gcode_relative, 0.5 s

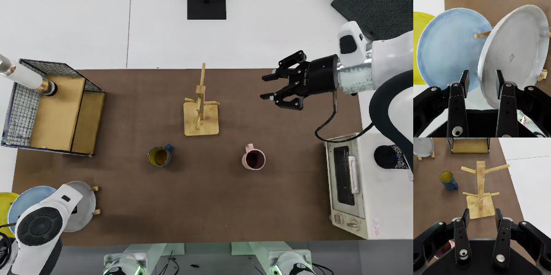R 684 -154 397, 11 70 -71, 99 -14 1, 47. L 336 533 191, -8 58 -81, 10 -81 -58, 40. Camera 479 12 882, 15 -1 -99, -2 -100 1

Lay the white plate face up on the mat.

T1 G91 G1 X-0.3 Y0.1 Z-0.1 A0.0 B0.0 C0.0 S47.9
T2 G91 G1 X0.1 Y-0.4 Z0.0 A0.1 B0.1 C-0.3 S0.0
